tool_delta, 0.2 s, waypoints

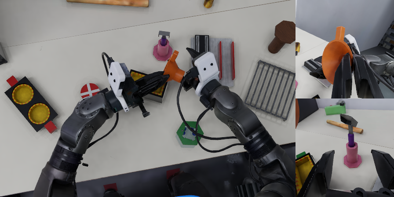R 80 857 346, -58 23 78, 81 9 58, 51. L 34 761 263, 89 -7 45, 39 -37 -84, 5. Camera 958, 0 96 27, 100 0 0

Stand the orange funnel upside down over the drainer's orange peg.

R518484450507516528501 L523478500503524477495
